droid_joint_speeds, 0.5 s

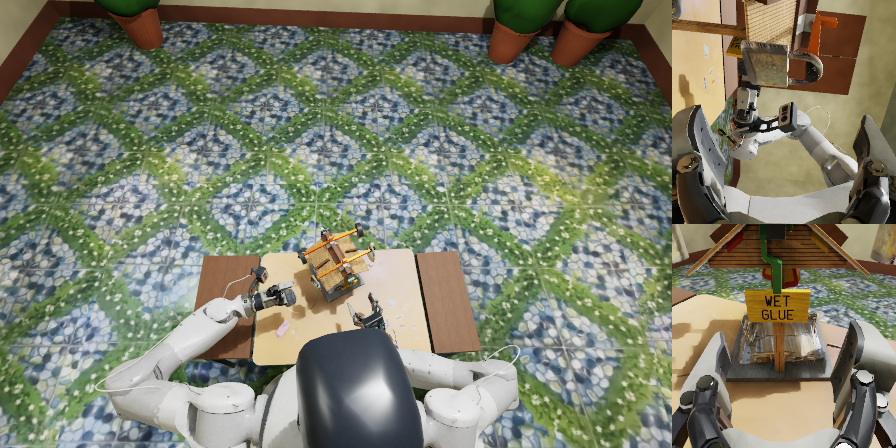R joints -60 -38 -9 -107 -31 42 -48, 363 -70 134, 87 48 11, 48 -88 2, 80. L joints 71 -25 -29 -98 -63 -29 -37, 371 152 203, 39 -92 -3, 12 2 99, 100. Camera 40 28 1324, 46 -1 -89, 3 -100 2

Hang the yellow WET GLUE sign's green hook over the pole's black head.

[-0.11, 0.06, 0.09, -0.04, -0.08, -0.02, 0.01, 0.36, 0.00, 0.00, 0.00, 0.00, 0.00, 0.00, 0.00, 0.20]
